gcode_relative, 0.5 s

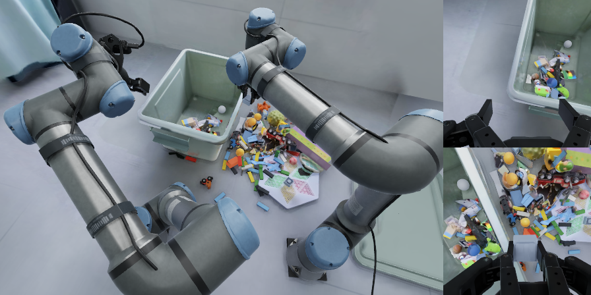R 493 -28 334, 0 -1 -100, -54 -84 1, 32. L 373 366 433, 49 0 -87, -1 -100 -1, 88. Camera -185 27 980, 56 3 -83, 10 -99 3

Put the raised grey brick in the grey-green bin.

T1 G91 G1 X116.1 Y71.9 Z-29.4 A0.2 B-0.2 C1.1 S0.1
